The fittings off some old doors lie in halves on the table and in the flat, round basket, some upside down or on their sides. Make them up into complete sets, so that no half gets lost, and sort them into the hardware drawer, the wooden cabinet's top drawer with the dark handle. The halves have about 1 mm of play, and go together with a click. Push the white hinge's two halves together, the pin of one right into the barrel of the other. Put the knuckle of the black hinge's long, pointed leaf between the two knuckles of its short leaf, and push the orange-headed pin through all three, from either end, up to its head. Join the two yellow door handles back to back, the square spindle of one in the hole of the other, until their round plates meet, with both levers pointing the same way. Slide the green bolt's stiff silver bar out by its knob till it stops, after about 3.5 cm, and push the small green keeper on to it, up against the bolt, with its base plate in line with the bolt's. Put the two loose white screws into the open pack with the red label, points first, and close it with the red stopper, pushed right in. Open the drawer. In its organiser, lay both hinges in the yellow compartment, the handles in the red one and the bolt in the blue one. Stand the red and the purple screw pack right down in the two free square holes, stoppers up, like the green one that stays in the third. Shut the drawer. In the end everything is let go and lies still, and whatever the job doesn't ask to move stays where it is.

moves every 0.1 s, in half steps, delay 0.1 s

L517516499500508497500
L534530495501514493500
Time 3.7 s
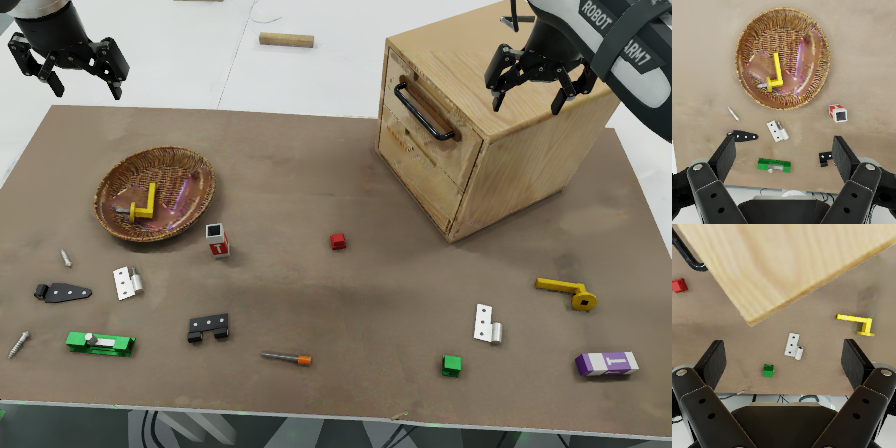C556 R573623387497600502600503496088e592584272 L399624395493599508600507501087e407584273

L556550494501524487500
L570562490503530484500
L578566484505534483500
L560548481505526488500
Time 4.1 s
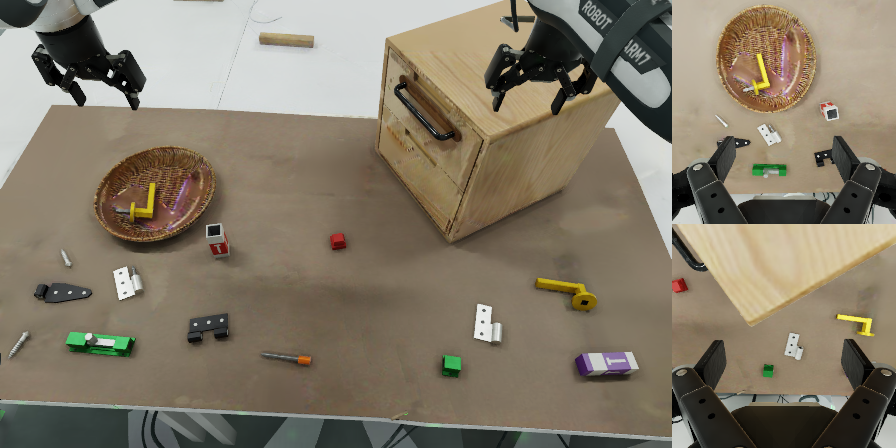C556 R573623387497600502600503496088e592584272 L407632396500600508599501489087e407584272

L558546477506526487492
L564548476508528485492
L572556476507532483492
L555544477506524487500
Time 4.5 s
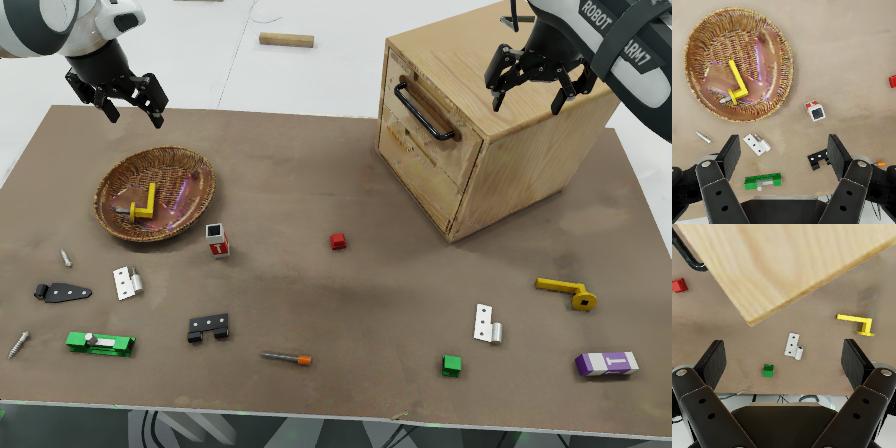C556 R573623387497600502600503496088e592584272 L416640394508599508597494476080e408583269

L558546477509526487495
L562548478510528485495
L572556476512532484495
L555544477509524487500
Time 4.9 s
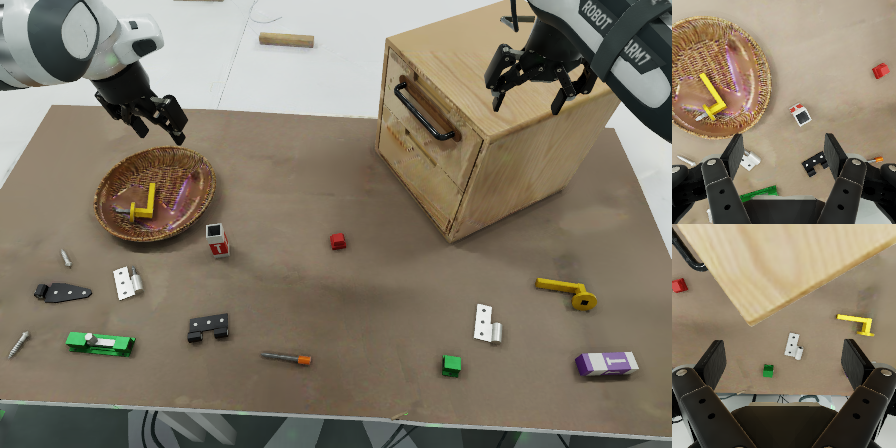C556 R573623387497600502600503496088e592584272 L425648393516598509592489463075e408583267

L558546477511524488495
L562548478512526487495
L571554477512530484495
L555542480511524488500
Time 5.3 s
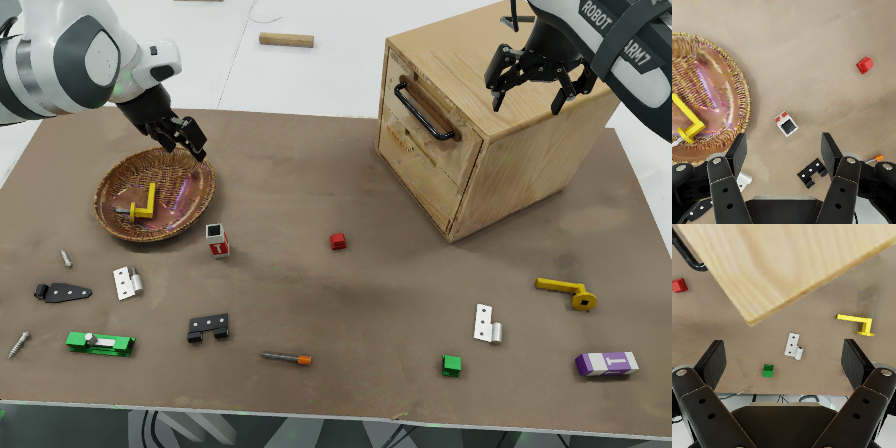C556 R573623387497600502600503496088e592584272 L434655392523597509586484451070e409583266

L555544480512524487495
L560546481513526485495
L570554479515528484500
L553540480513522488500
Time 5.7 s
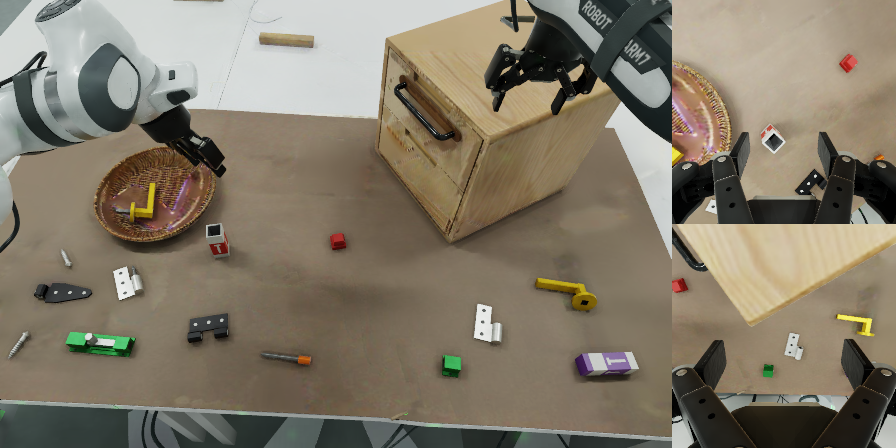C556 R573623387497600502600503496088e592584272 L442663390531595510578481440065e409583265

L554544481513522488495
L560546484515524486495
L570554482516528485495
L553544485513520488500
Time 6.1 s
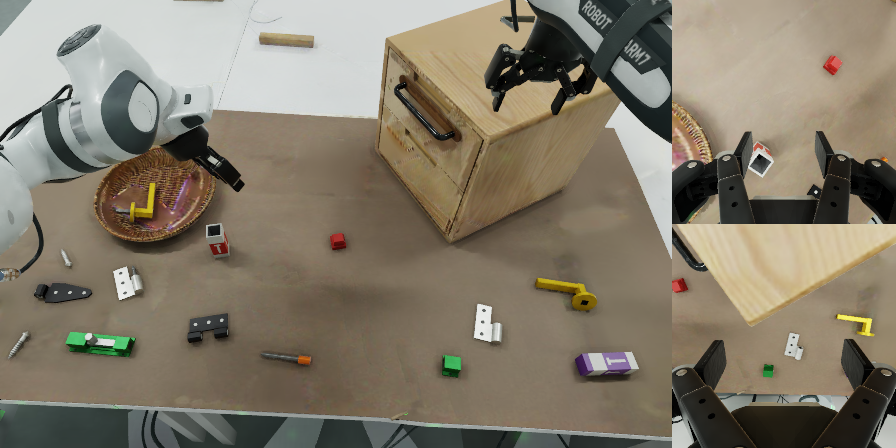C556 R573623387497600502600503496088e592584272 L451670388538592511569479430059e410583265

L556548488515522489500
L559552491516524488500
L569560492518526486500
L553548494515520489500
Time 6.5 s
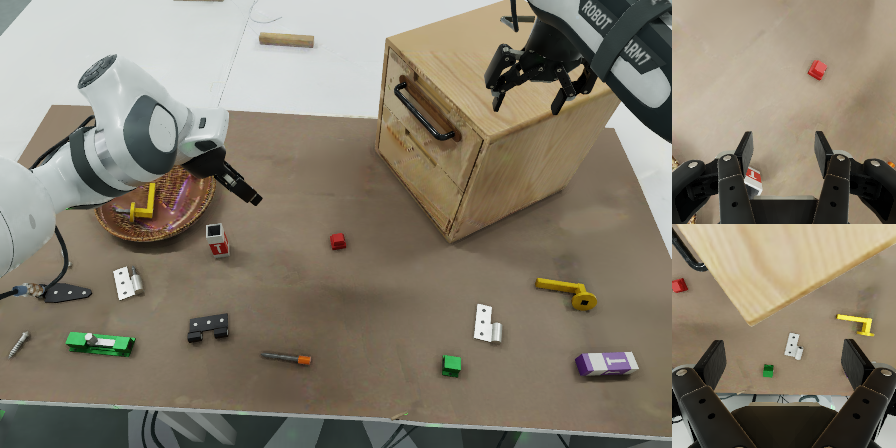C556 R573623387497600502600503496088e592584272 L460677386545588511558480421059e411583267

L555550495515520489491
L558552495516522488491
L568558493520524486491
L552548495516518491500
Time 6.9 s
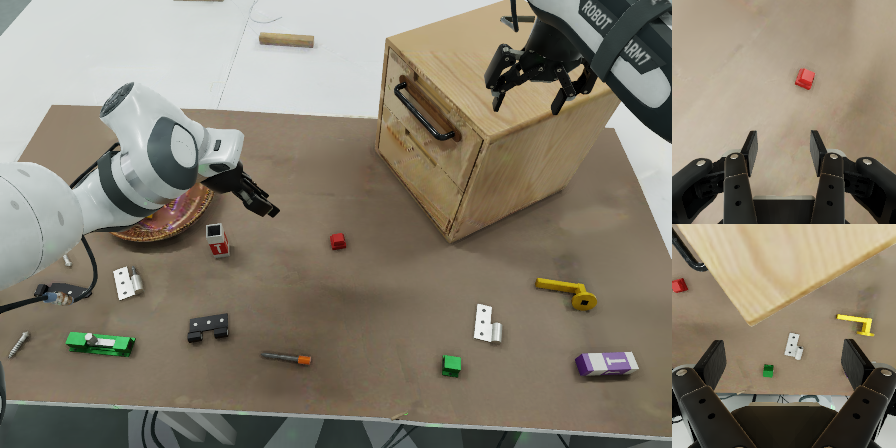C556 R573623387497600502600503496088e592584272 L469685385552584511548482414050e413584270

L553552494516518491500
L558554495518520489500
L568560496522524487500
L551550497516518491500
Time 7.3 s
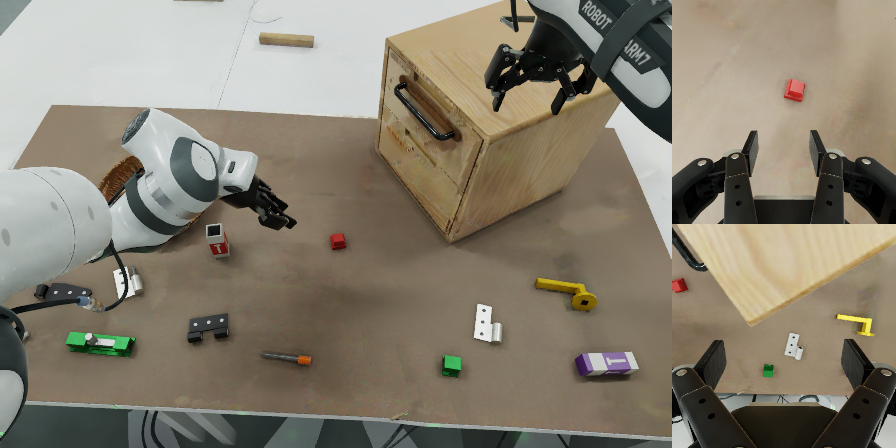C556 R573623387497600502600503496088e592584272 L477693384559580512537486408050e415585275

L551550500518518492500
L548546503518516492500
L550544504519516490500
L547542504515514492500
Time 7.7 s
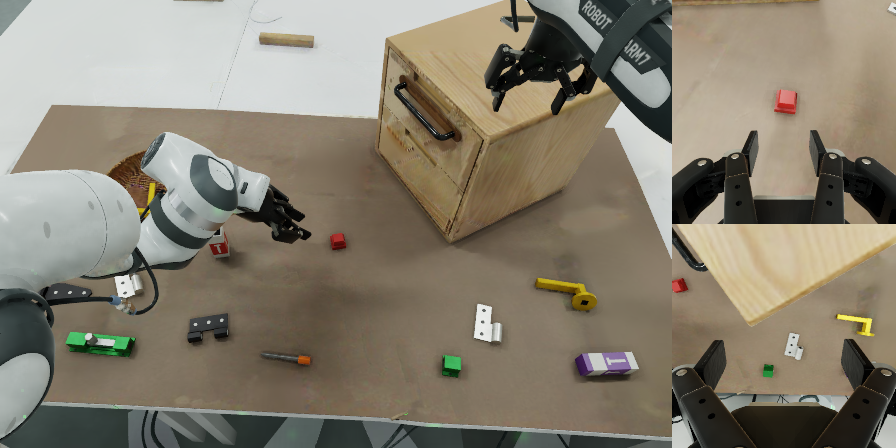C556 R573623387497600502600503496088e592584272 L484700383564576512528491404050e418587280

L542534507514512493500
L536526511512510495500
L531520514512508495500
L526516513511506496500
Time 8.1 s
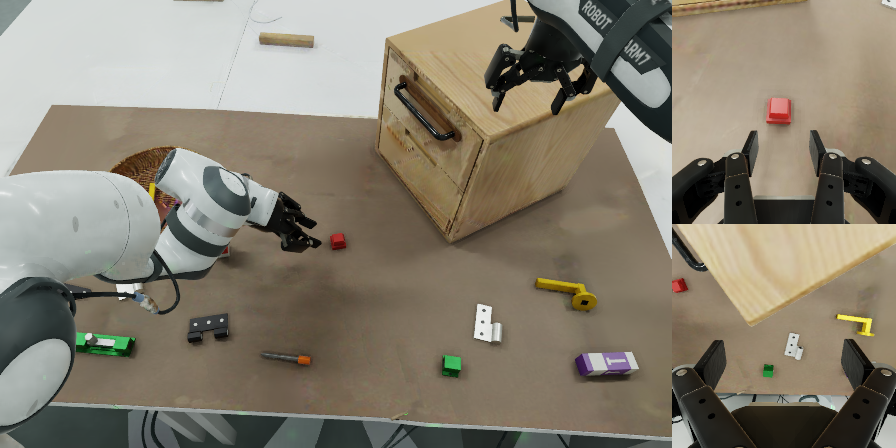C556 R573623387497600502600503496088e592584272 L489705383567573511522495403050e420589284

L523514513508504497500
L522514511508504497500
L522514511508504497500
L523514510508504497500
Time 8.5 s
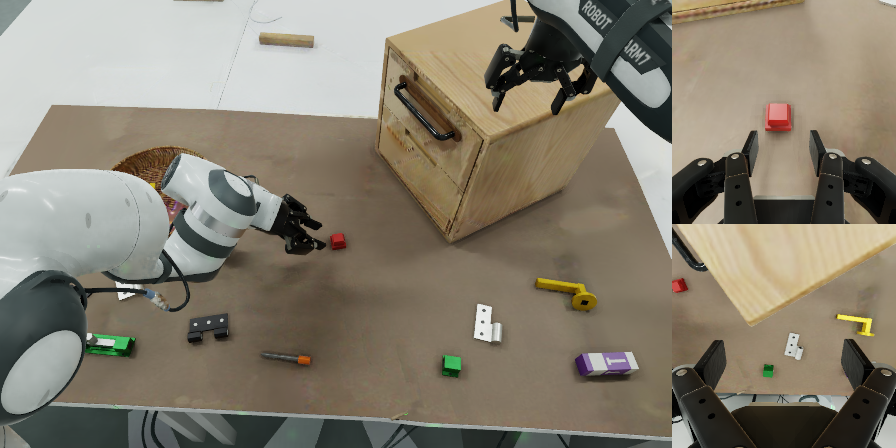C556 R573623387497600502600503496088e592584272 L491707383569572511519497402050e421590286

L518510510507502498500
L513506509
L510502509
L508500509
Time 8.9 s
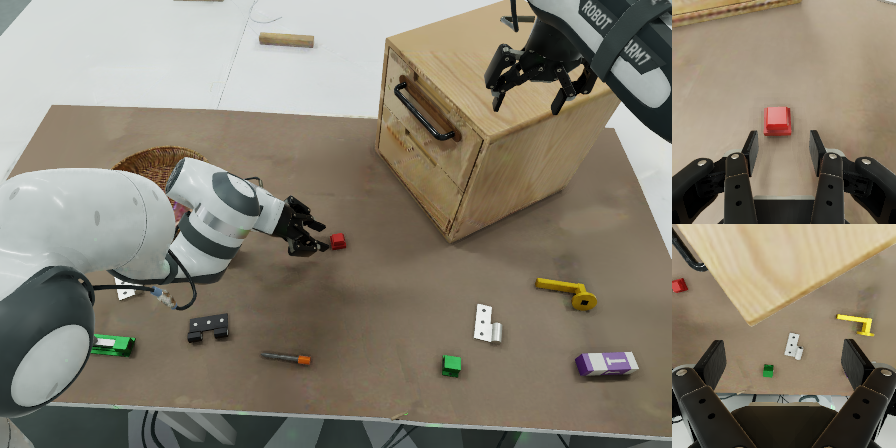C556 R573623387497600502600503496088e592584272 L493708383570571511517499401050e422591287

L506498508
L506498508
L506500505
L504500504
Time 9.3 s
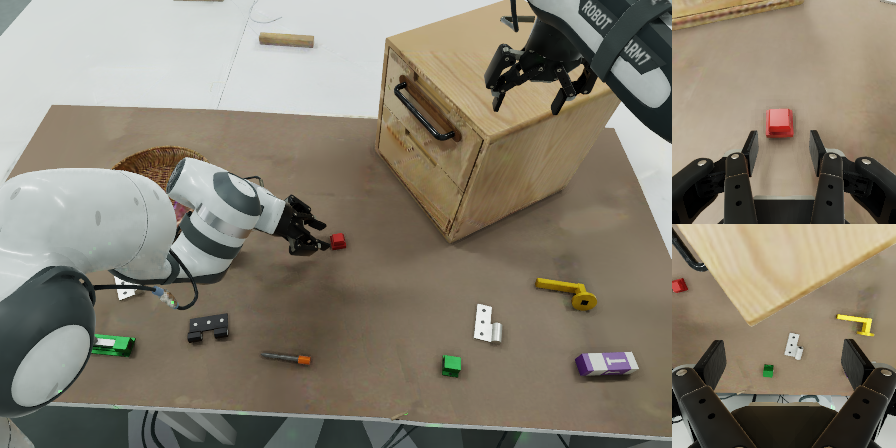C556 R573623387497600502600503496088e592584272 L493708384570571512518500402050e422591287

hold
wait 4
L504506501
L507512504
L519524506
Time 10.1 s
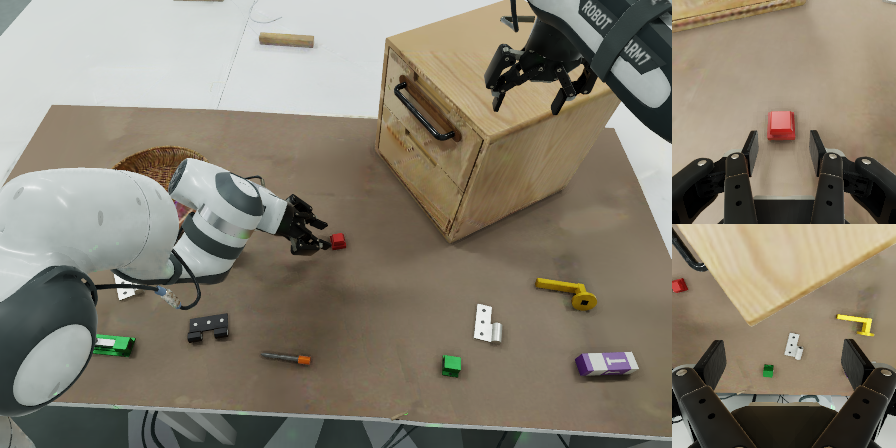C556 R573623387497600502600503496088e592584272 L494709384570571513518500402050e422592288

L529536510
L532536509
L530534511
L525526508
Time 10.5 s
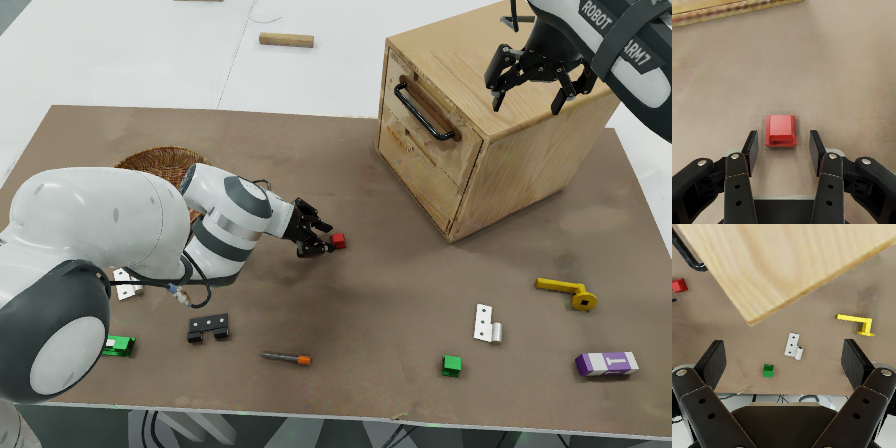C556 R573623387497600502600503496088e592584272 L498713385570571513518500402050e424594291

L519518509
L510510506499498501493
L507504504499498501493
L504500501500498500493
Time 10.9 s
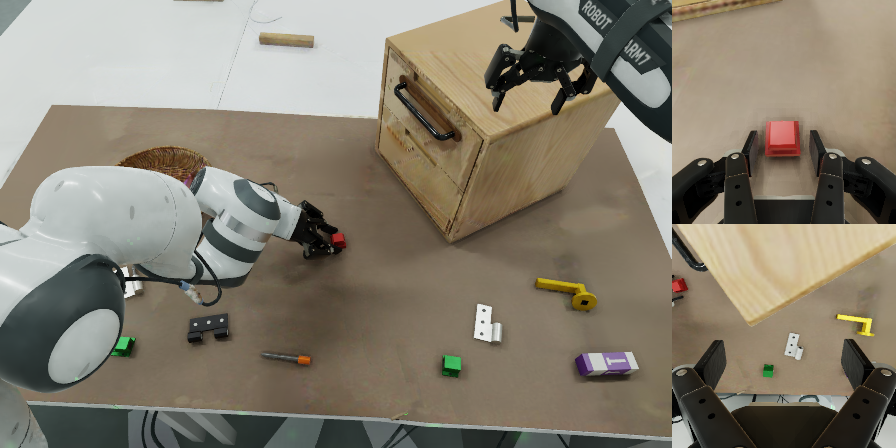C556 R573623387497600502600503496088e592584272 L500716386569571513518500402044e425595294

hold
hold
hold
hold
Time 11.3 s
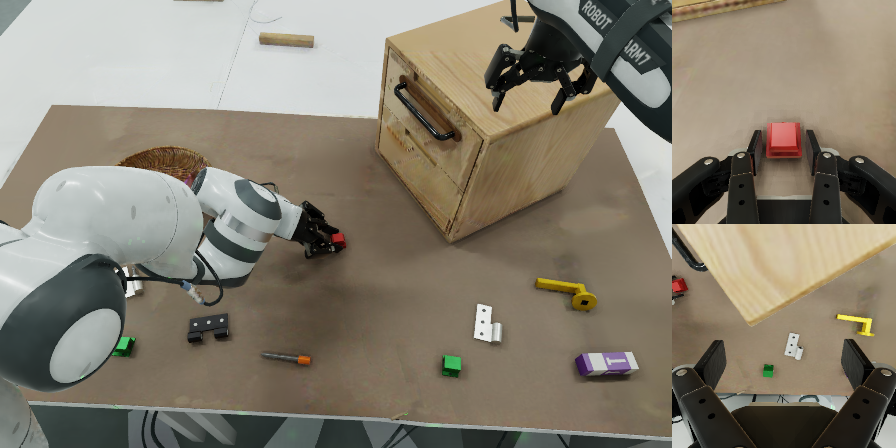C556 R573623387497600502600503496088e592584272 L500716386569571513519500402043e425595294

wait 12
L497498500499500501494
L497498500499500501494
L499498499499500501494
L499498499
L497498500
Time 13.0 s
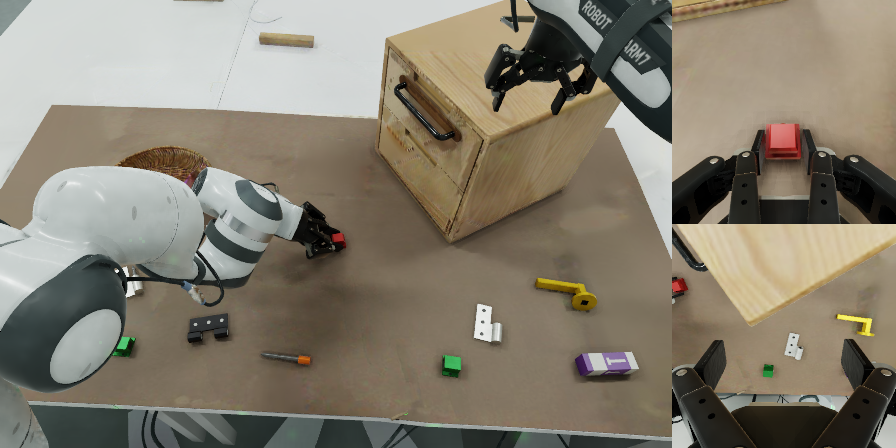C556 R573623387497600502600503496088e592584272 L500716386569571513519500402037e426595294

L499498499
L499498499
L499500499
hold
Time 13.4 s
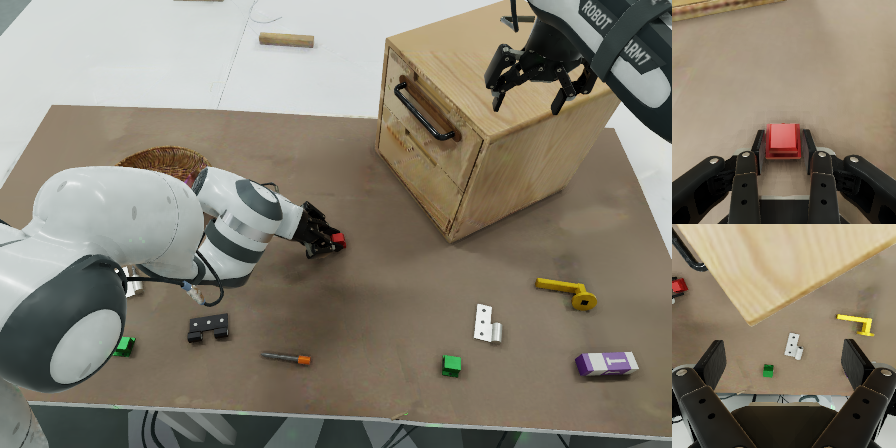C556 R573623387497600502600503496088e592584272 L500716386569571513519500402037e426595294

hold
L500500500500502500483
L500500500500500500483
L500500500500500500483
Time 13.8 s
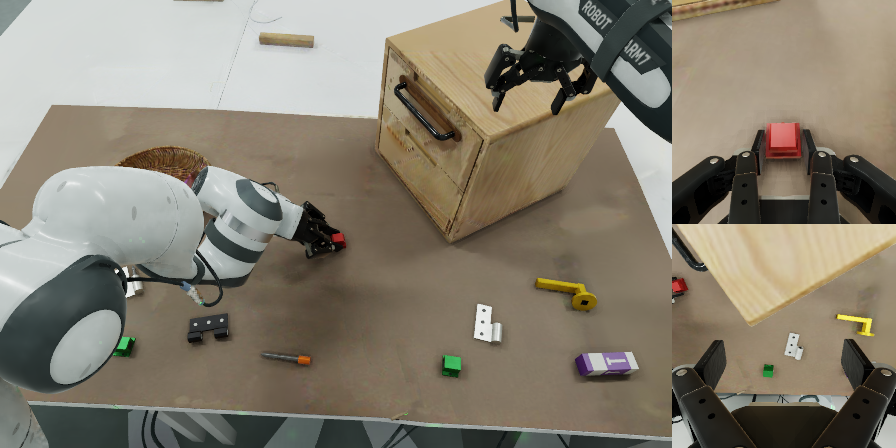C556 R573623387497600502600503496088e592584272 L500716386569571513519500402031e426595294

L500500500500500500489
L500500500500500500489
L500500500500500500489
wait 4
L500486500
L500474500
L500446500
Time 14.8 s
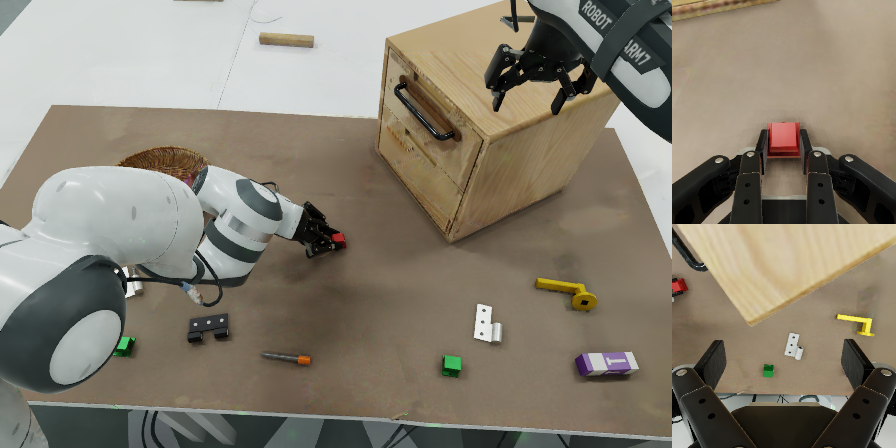C556 R573623387497600502600503496088e592584272 L500715386569572513519500402031e425595292

L501422499
L501422496
L501430490
L499458486
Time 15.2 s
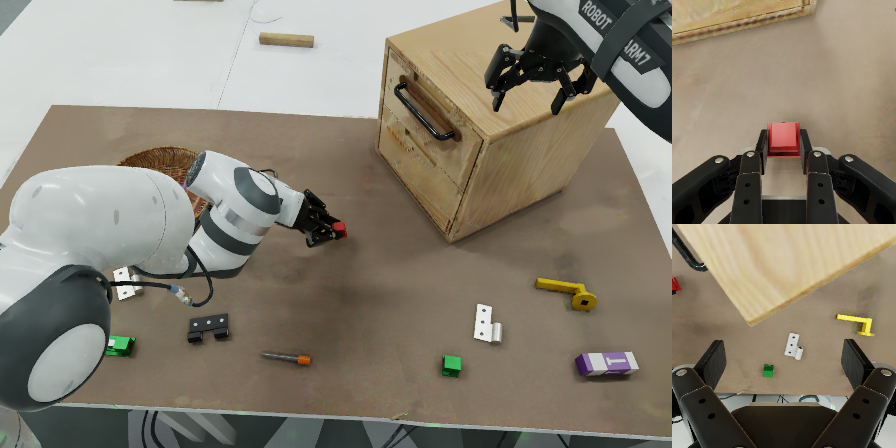C556 R573623387497600502600503496088e592584272 L500704388568572515520502402031e424592289

L496484483
L496500480497504497490
L496506480496504499490
L497504482497504497490
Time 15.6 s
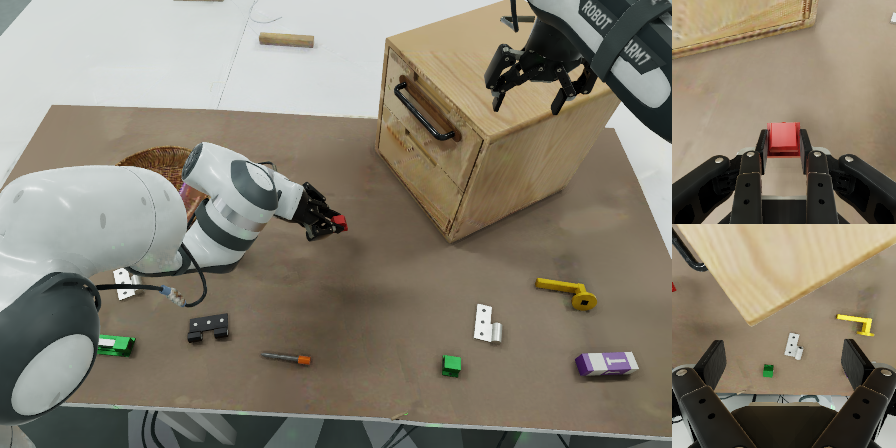C556 R573623387497600502600503496088e592584272 L500702388568572515520502402031e423591287

L498502485497504497490
L498500487
L497498492
L498498496
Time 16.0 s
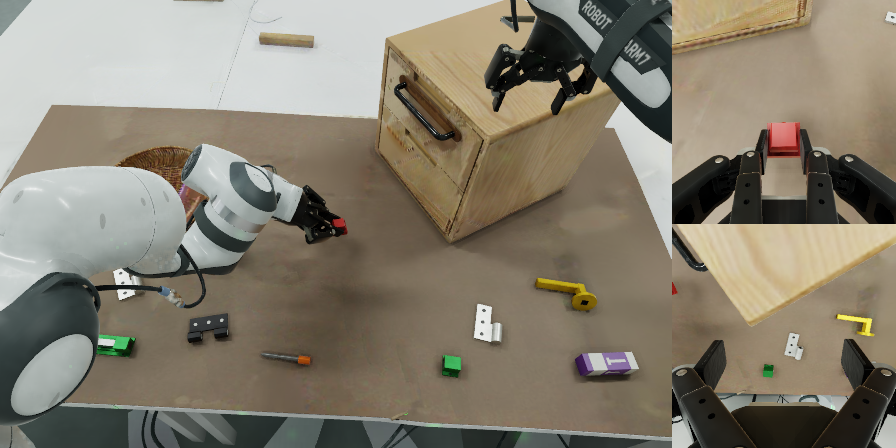C556 R573623387497600502600503496088e592584272 L500702386569572513519500402031e423591286

hold
hold
hold
hold
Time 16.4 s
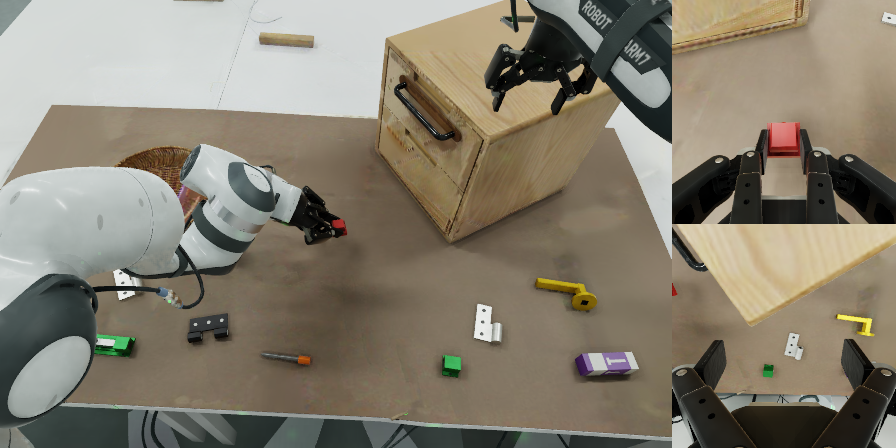C556 R573623387497600502600503496088e592584272 L500702386569571513519500402031e423591286

L500492500494496498490
L500486500486492495490
L502474494473484492490
L505464488463476491490
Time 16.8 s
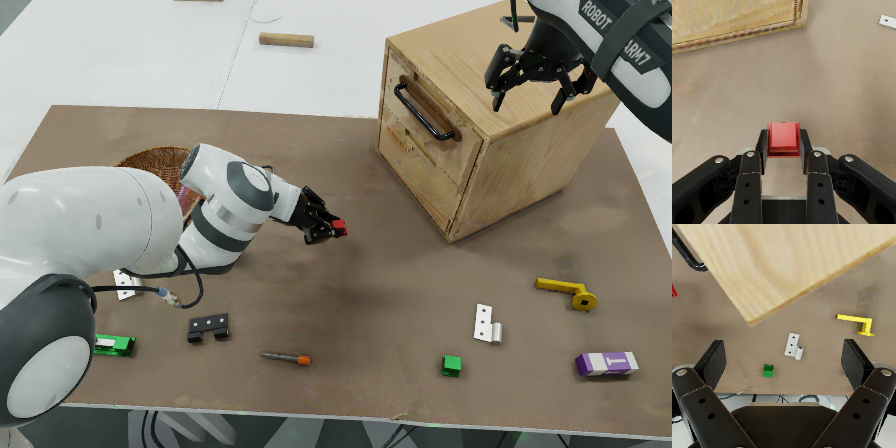C556 R573623387497600502600503496088e592584272 L500701385570570511520495402031e422590285

L507460480456472493490
L510460474453470493490
L509466468450470493490
L509474463449470495490
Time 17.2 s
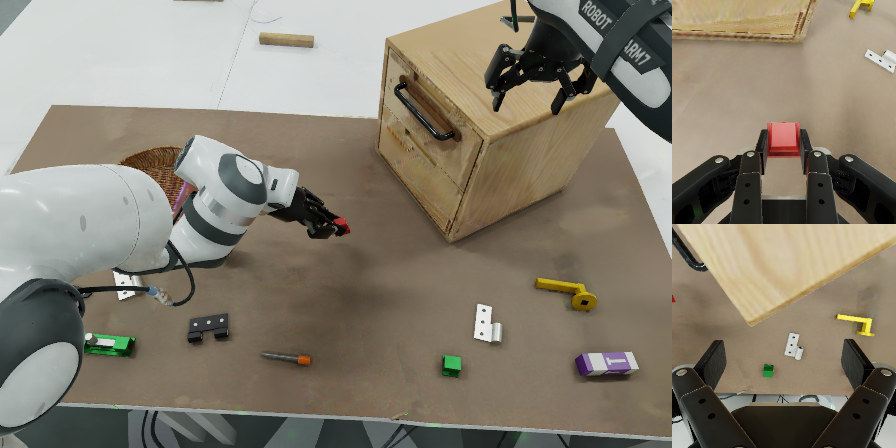C556 R573623387497600502600503496088e592584272 L502695381573568505532473409031e421589283

L507482458447470496490
L507486456446470498490
L509488454448472499490
L509490454446472500490
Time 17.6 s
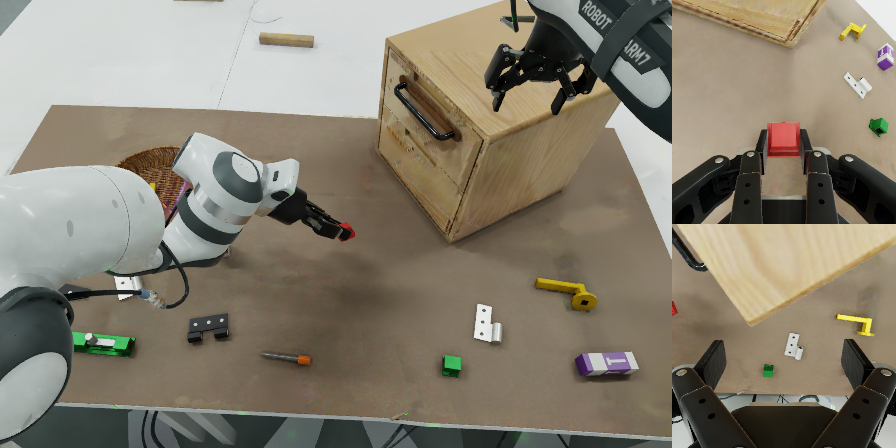C556 R573623387497600502600503496088e592584272 L504692375575566498542450424031e420588281

L509492454448472502490
L509494454448472502490
L509494454446472503490
L510496453446472503490
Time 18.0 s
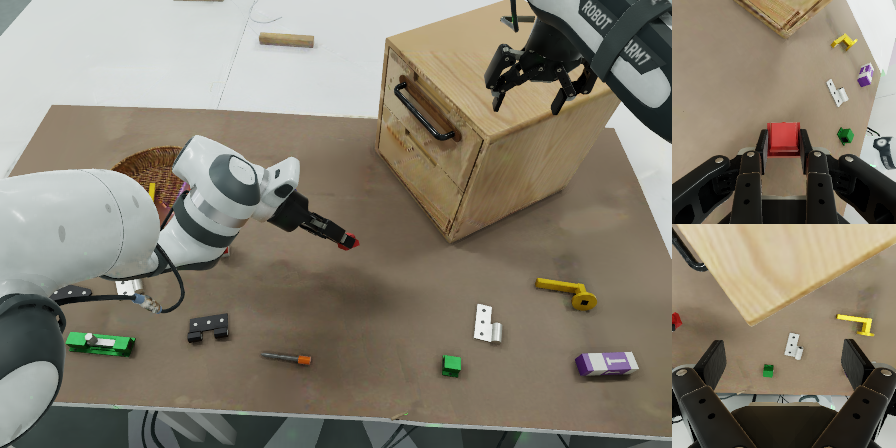C556 R573623387497600502600503496088e592584272 L505691368577564491549433445031e420587279

L513496452448472505490
L514498454447472506490
L517498454447472506490
L520498453447474506490
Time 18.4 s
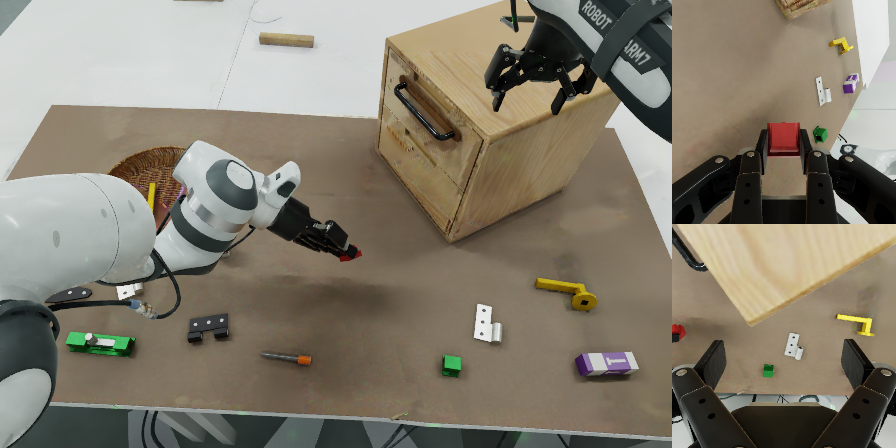C556 R573623387497600502600503496088e592584272 L506691361577561484555422471031e419587278

L521500452448474507490
L523500453447474509490
L523502453447474509490
L524502455447474509490
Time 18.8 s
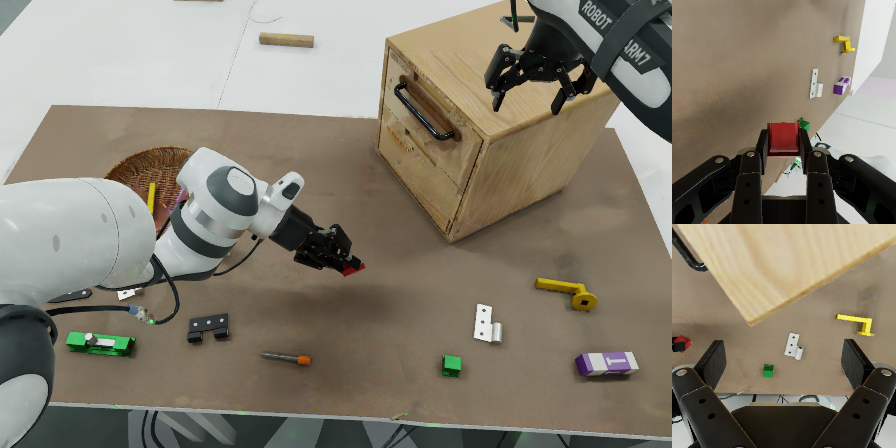C556 R573623387497600502600503496088e592584272 L508691353577559476560420498031e419586277

L523502456447474509490
L524504457448474510490
L524506457447474512490
L526506459447474512490
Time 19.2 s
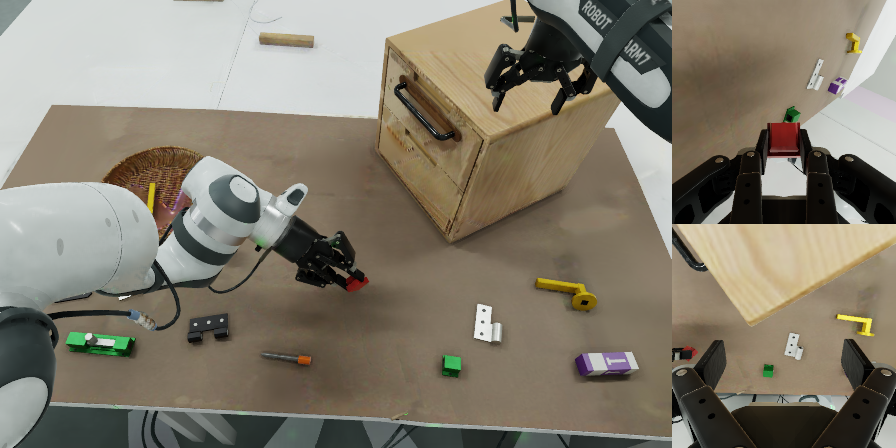C556 R573623387497600502600503496088e592584272 L510693346578555469562426525031e419586277

L526508459447476515490
L527510460447476515490
L526514462447476515490
L528518463447478515490
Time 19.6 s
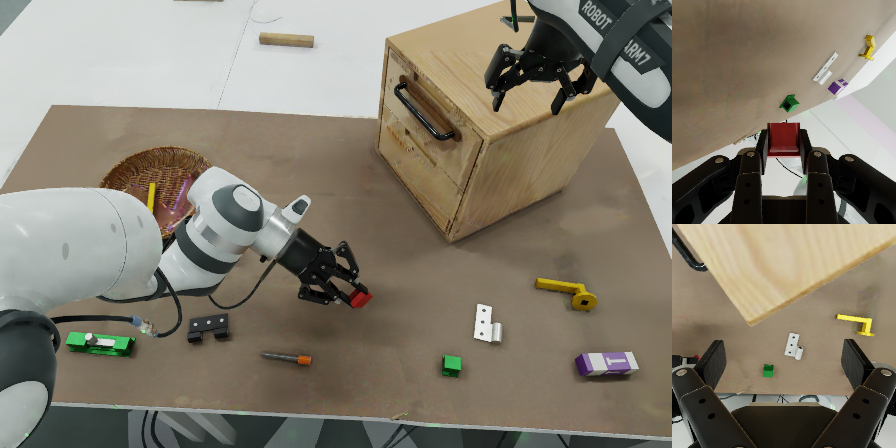C556 R573623387497600502600503496088e592584272 L511694339577551463563440549031e420587277

L528524466446478516490
L528528469447480517490
L528532471446480519490
L528536474446480519490
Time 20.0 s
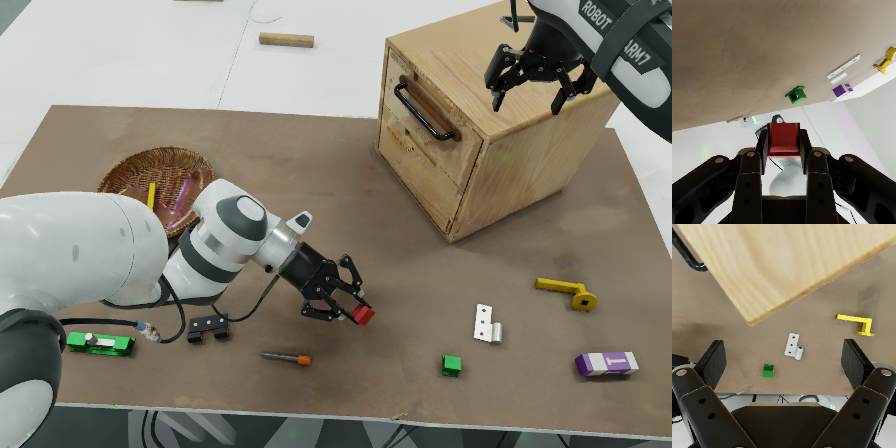C556 R573623387497600502600503496088e592584272 L513696332577547457562460568031e421587278

L529540480447480520490
L527544484447482520490
L525550490452484519490
L525554498456486517490
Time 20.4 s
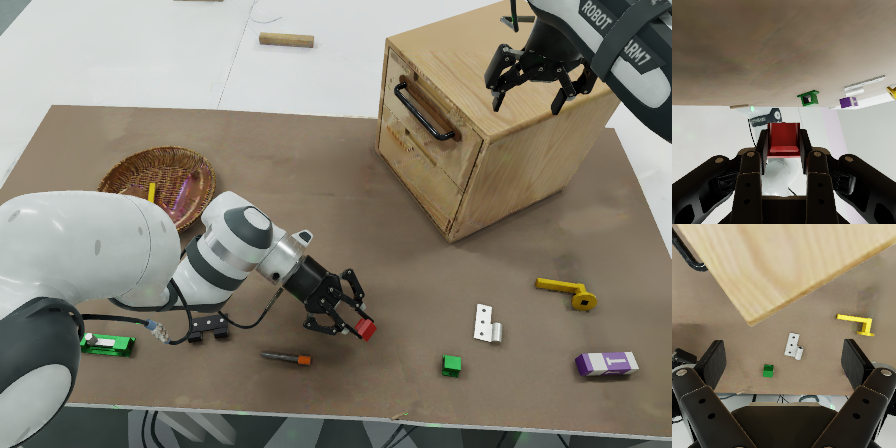C556 R573623387497600502600503496088e592584272 L513702327576543452559485579031e423589282

L525542508470490513490
L526540515481492507490
L527536518489494504490
L525534517493496502490
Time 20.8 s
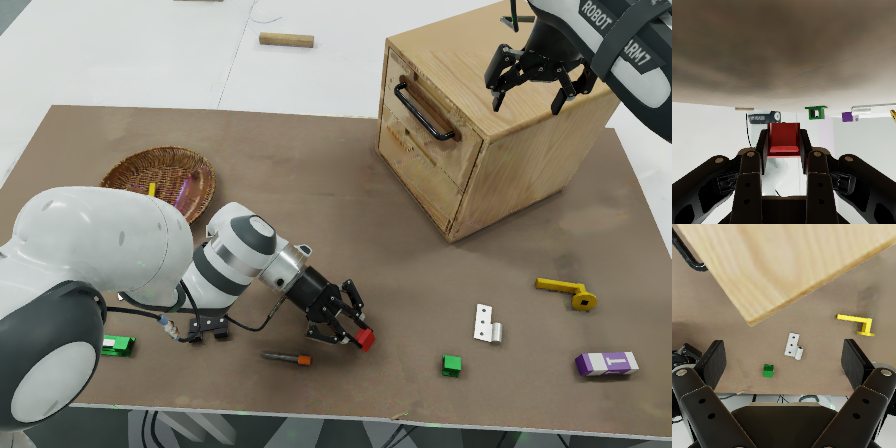C556 R573623387497600502600503496088e592584272 L514707325576541449557497582031e425592287

L524532518495496503490
L524526518
L524526518
L524526518
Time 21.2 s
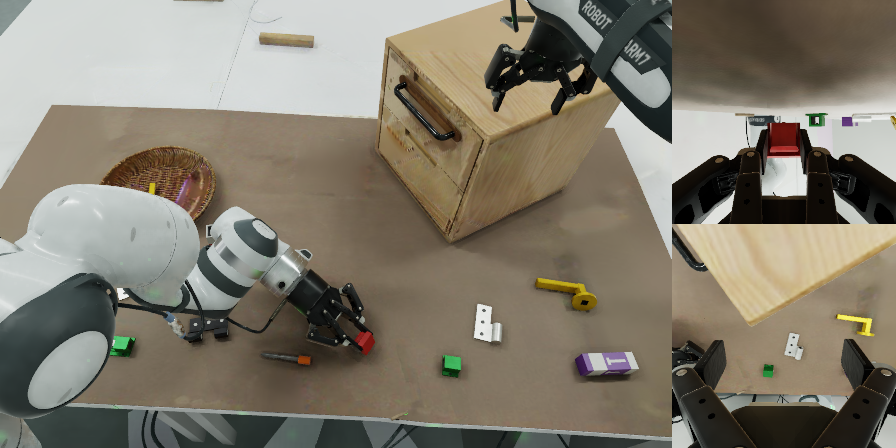C556 R573623387497600502600503496088e592584272 L514710325576540448557499582031e426593289

L524528518
L522528520
L522528520
L524524521
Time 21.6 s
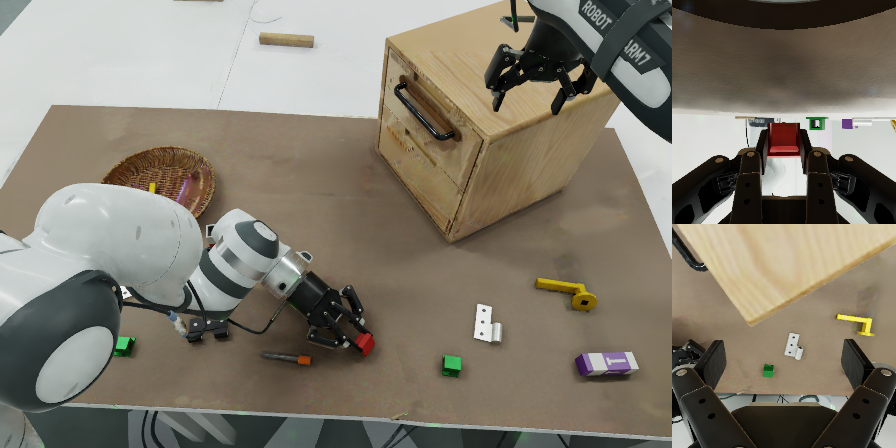C556 R573623387497600502600503496088e592584272 L514712325576540448556501583031e426594290

L524522521
L522518520
L522518520
L522518520
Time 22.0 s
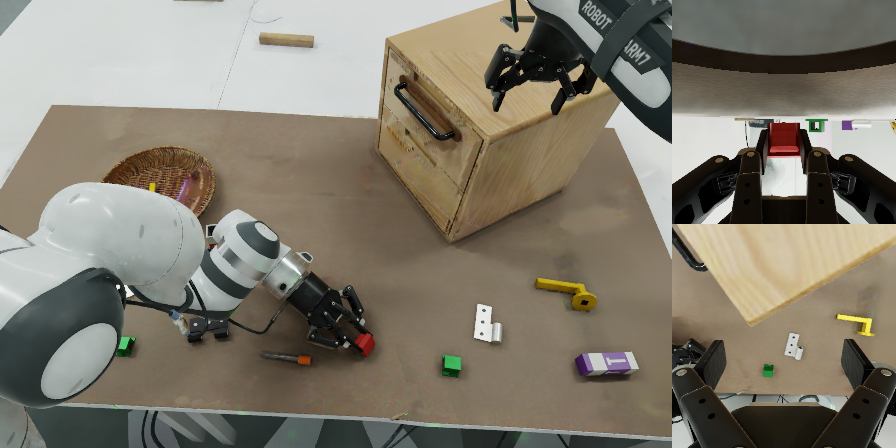C556 R573623387497600502600503496088e592584272 L514712325576540448556501583031e427594291

L522518520
L519518517
L515514510
L507510507
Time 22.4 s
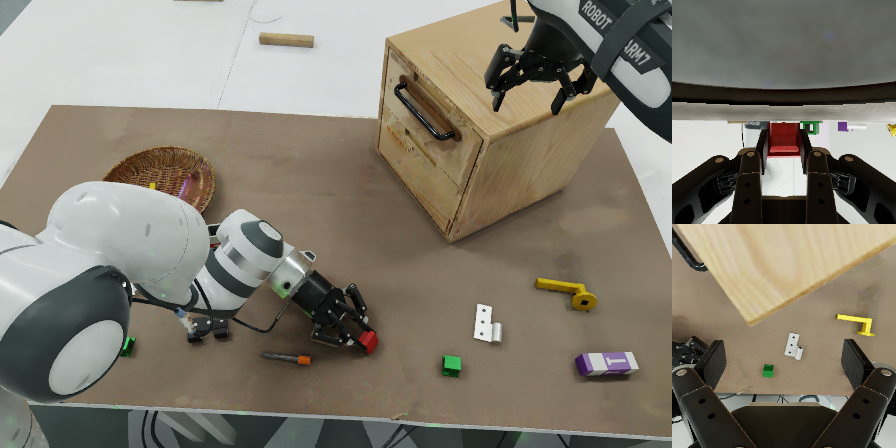C556 R573623387497600502600503496088e592584272 L516714327576540449555500583031e427595292

L502504504
L497504500
L496504499
L496504499
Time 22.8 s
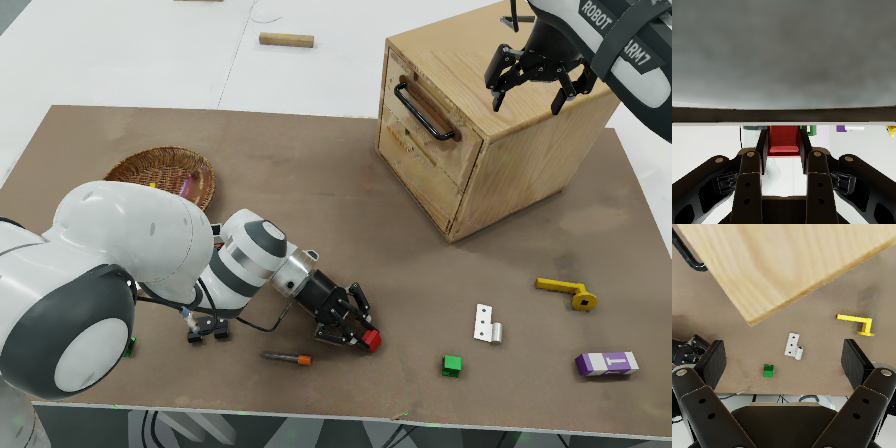C556 R573623387497600502600503496088e592584272 L517714328576540449556500583031e428596293

L496504499
L496504499
L496504499
L496504499
L496504499
L496504499
L496504499501500501514
L496504499501500501512
L496504499501500501512
L497498495500502500505
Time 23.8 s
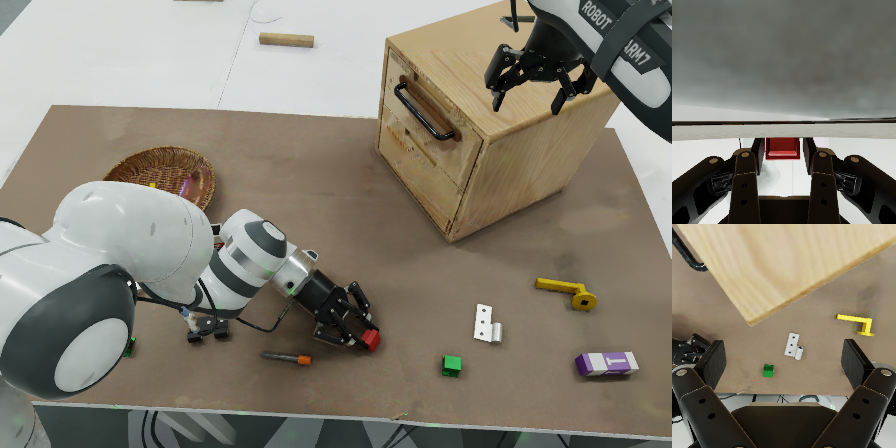C556 R573623387497600502600503496088e592584272 L516715329576542451555499584044e428596293

L501490493
L501490493
L501490493
L501490493
L501490493
L498490496
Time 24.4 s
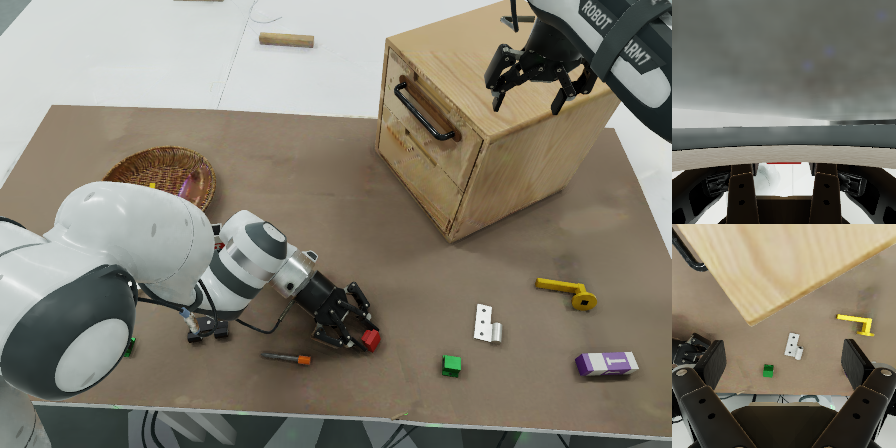C556 R573623387497600502600503496088e592584272 L517715328576542450555499583044e428596293

L499492499
R490510491501494501500 L485486508
R478522480502490504500 L474482517
R460538464502482507500 L451470528
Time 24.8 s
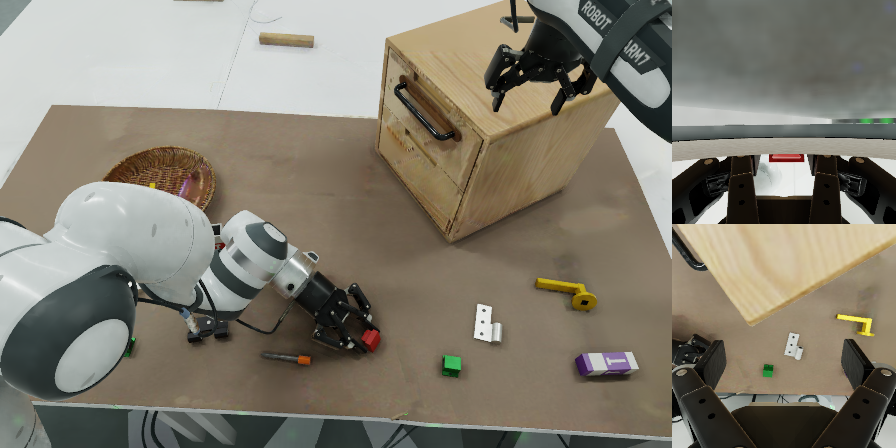C556 R572624387497600502600503497088e592584271 L516715327576541449556499583044e427596293

R447548451503476508500 L434462538500498503500
R451544446505476507500 L436462536
R454542443507476507494 L425462524499494510500
R455542442507476507494 L418462508498494517500
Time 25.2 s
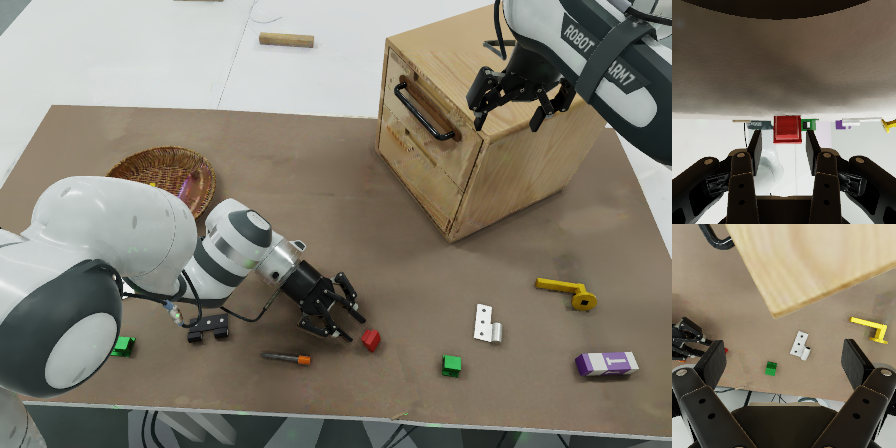C556 R565631382493600501599507509088e591583265 L508711333575542450556498583044e424594291

R455544439507476507495 L406462497499494523500
R470534452506482505500 L429466493500494518500
R469534454507484507494 L424468492500492518500
R466536454507482507494 L419474489500492521500
